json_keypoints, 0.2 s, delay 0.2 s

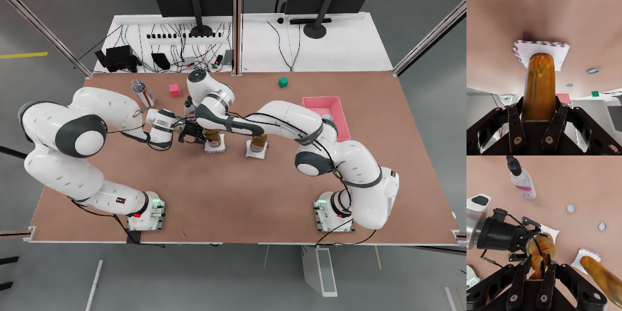R 381 156 231, 0 1 -100, 37 -93 -1, 39. L 386 159 124, -3 -83 -56, 100 -3 0, 69. Camera -96 14 1051, 36 1 -93, 0 -100 -1
{"right": {"points": [381.2, 155.0, 351.2, 369.9, 183.1, 231.5, 391.8, 128.8, 231.0]}, "left": {"points": [389.7, 258.2, 191.1, 431.0, 157.4, 123.7, 341.6, 160.2, 124.0]}}

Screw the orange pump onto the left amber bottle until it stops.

{"right": {"points": [377.0, 151.7, 332.9, 379.5, 161.7, 212.9, 373.4, 142.3, 212.9]}, "left": {"points": [388.5, 256.2, 192.0, 409.4, 155.9, 124.8, 359.8, 157.8, 124.9]}}
